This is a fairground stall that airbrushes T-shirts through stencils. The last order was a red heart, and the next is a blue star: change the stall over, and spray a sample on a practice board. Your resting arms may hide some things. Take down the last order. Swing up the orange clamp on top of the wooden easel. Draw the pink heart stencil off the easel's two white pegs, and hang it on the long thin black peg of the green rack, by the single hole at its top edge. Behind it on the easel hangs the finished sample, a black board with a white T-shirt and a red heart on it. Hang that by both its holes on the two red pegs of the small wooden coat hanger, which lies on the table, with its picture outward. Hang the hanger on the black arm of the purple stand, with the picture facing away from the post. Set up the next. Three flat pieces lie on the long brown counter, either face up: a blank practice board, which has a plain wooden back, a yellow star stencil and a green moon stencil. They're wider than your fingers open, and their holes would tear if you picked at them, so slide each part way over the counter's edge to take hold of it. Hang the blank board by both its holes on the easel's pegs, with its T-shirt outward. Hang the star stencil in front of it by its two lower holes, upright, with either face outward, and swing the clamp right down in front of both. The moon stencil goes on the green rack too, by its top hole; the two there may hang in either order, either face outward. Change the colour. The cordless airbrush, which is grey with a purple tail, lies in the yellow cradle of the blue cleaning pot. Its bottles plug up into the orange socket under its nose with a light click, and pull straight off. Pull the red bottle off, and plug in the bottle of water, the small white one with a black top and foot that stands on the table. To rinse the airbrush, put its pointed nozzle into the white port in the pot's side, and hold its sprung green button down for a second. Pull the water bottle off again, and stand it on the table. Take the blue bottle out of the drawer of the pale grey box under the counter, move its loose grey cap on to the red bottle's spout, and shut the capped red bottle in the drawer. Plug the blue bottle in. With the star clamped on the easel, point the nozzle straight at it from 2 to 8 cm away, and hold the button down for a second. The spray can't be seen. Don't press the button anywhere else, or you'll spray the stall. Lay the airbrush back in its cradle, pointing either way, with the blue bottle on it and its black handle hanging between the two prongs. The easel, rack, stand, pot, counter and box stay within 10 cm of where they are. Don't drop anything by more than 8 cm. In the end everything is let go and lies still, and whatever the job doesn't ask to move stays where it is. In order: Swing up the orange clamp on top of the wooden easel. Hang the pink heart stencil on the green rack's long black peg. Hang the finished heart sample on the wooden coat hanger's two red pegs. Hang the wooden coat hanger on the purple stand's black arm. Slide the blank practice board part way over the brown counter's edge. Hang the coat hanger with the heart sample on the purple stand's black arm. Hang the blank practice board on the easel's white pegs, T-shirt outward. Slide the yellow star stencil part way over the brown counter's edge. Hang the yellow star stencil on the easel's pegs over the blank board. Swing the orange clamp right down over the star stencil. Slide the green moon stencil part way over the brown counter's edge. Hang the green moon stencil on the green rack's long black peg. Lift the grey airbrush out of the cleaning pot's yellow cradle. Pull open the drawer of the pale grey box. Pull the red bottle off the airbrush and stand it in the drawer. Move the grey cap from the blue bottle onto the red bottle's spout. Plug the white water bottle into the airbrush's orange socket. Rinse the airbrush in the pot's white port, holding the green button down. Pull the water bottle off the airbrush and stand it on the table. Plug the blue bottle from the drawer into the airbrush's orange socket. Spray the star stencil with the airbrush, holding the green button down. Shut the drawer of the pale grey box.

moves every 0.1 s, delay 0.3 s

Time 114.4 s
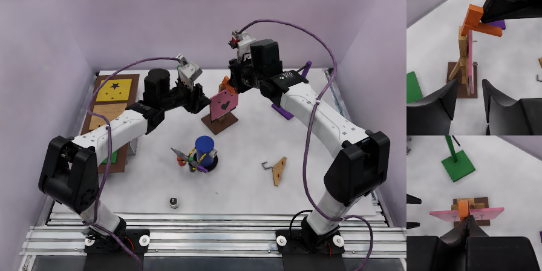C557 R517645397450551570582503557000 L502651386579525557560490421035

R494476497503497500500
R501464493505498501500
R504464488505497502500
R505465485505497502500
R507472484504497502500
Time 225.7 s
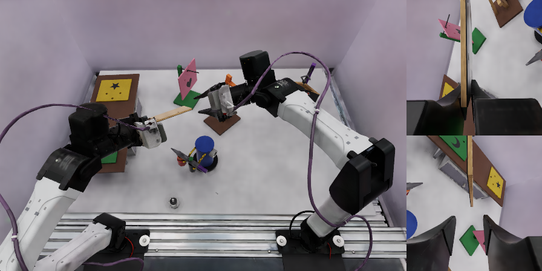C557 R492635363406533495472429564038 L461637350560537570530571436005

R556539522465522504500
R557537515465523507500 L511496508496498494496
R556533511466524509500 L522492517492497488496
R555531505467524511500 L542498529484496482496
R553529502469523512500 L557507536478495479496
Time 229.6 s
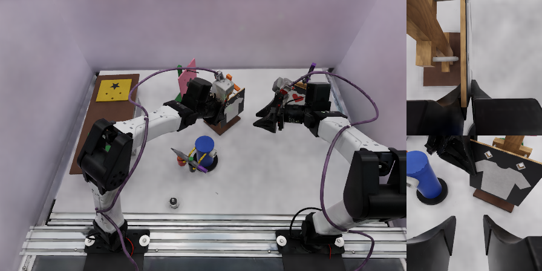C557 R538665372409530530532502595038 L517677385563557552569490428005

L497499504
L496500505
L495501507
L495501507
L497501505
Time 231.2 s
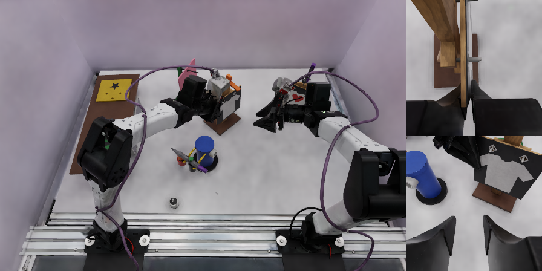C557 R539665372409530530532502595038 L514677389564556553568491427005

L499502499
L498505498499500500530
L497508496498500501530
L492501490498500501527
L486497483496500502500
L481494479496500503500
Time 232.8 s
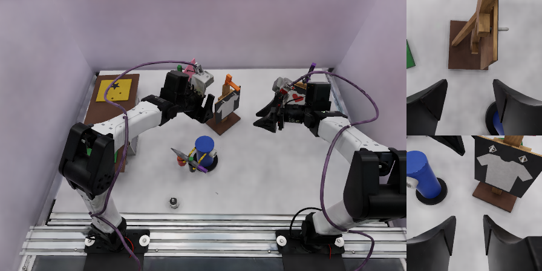C557 R539665372409530530532502595038 L499672389561557555573487433064

L434494538496481495500
L432492536498482495500
L431491535499482495500
L429491531500482495500
L428492528500482495500
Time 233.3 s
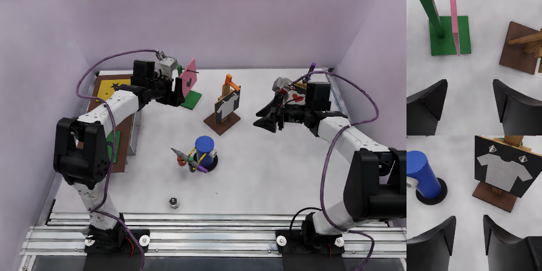C557 R539665372409530530532502595038 L471671407547558567587483454064

L426492522500482495500
L425492521501483495500
L423491517502483495500
L423492514502484496500
L422493509502484497500
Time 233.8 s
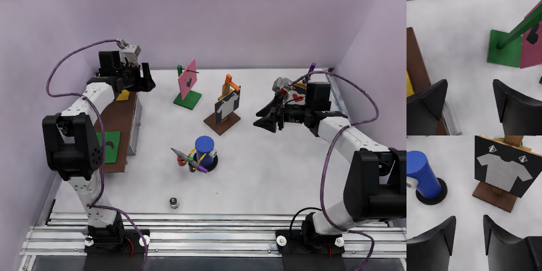C557 R539665372409530530532502595038 L440667422531553579595481475064

L422493506503485497500
L430502500501486497500
L438510496500487497500
L461516496499491497500
L480518498499495497500
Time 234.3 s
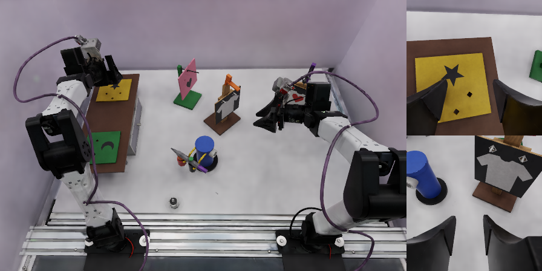C557 R539665372409530530532502595038 L407663428514548587598480495064

L496523500499498497500
L502530499498499497500
L506537497496500496500
L506539496495500496500
L506531497496500496500
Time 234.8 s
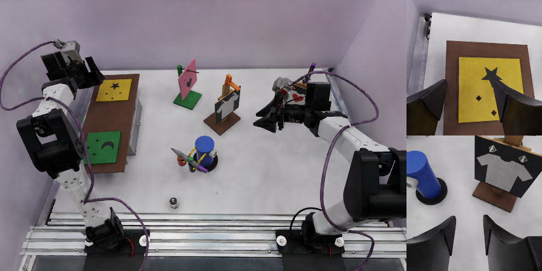C557 R539665372409530530532502595038 L392664428505544590598481504064

L505522498497499497500
L505516498498499497500
L505514497497499497500
L506516496496499497500
L506517495495499496500
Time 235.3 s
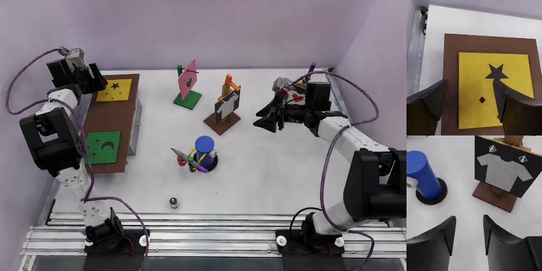C557 R539665372409530530532502595038 L392671429505544589598480504064

L506517494495499496500
L505516494495499497500
L503513496496499498500
L501507498497499499500
L500504498
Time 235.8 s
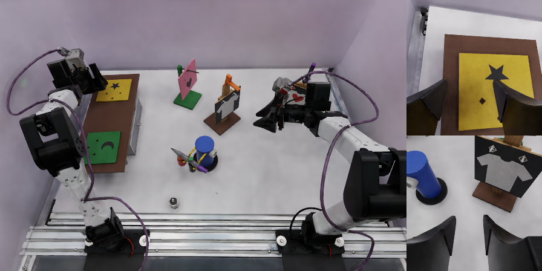C557 R539665372409530530532502595038 L392672429505544589598479504064

L500501498
hold
hold
hold
hold
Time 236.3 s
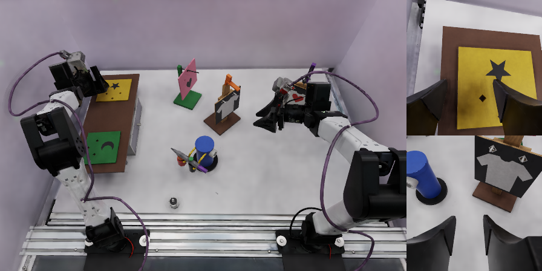C557 R539665373409530530532502595038 L392675428506547588597478506064

L500497501
L500497501
L500497501
L501497501
L500497501
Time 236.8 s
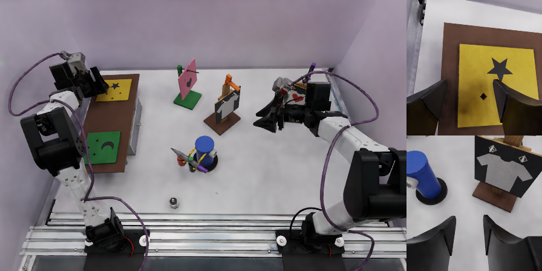C557 R539665373409530530532502595038 L392676427505548588597478507064

L500497501
L500497501
L500497501
L500497501
L500497501
L500497501
L503499502502501500500
L505501503
L505504502
L505509501
L503510500
L501508499
L500504500
L500504500
L503505501500501499500
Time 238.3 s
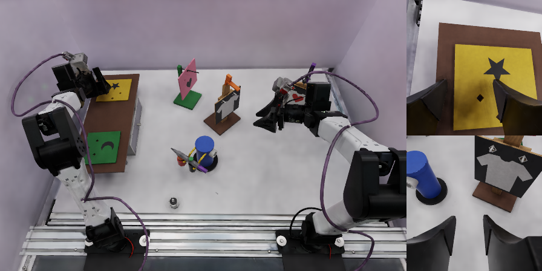C557 R539665373409530530532502595038 L393677428506547588597478505064

L507505501
L507495501501500501500
L508486500503497502500
L510486500503497502500
L513486499503496502500
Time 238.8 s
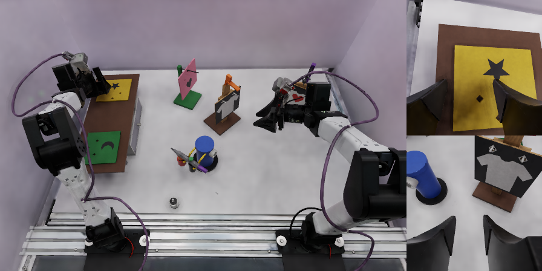C557 R539665373409530530532502595038 L394676428506546588597478505064

L517485499503497501500
L520487500503498500500
L522490500502498500500
L521494500
L521496499501498499500
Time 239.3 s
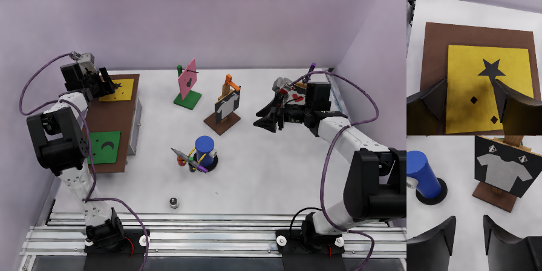C557 R539665373409530530532502595038 L399677429504547588598480506064

L521498499500499498500
L520499498
L518500497499501497500
L513501495499500497500
L510502494498500497500
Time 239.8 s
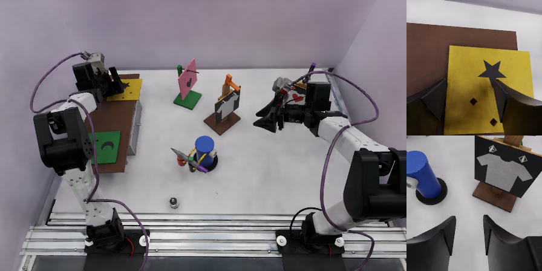C557 R539665373409530530532502595038 L408677430504546589598481506064

L507502493498500497500
L507502493498500497500
L507502493498500497500
L506502493497500497500
L507493493499499498500
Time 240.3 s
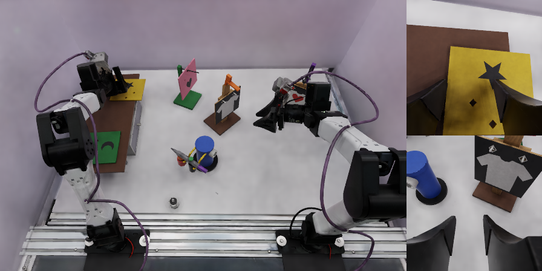C557 R539665373409530530532502595038 L410677430504545589598480505064

L508483493500498499500
L502477492500500500500
L494472493500502501500
L489465495501501503500
L492458498502500505500
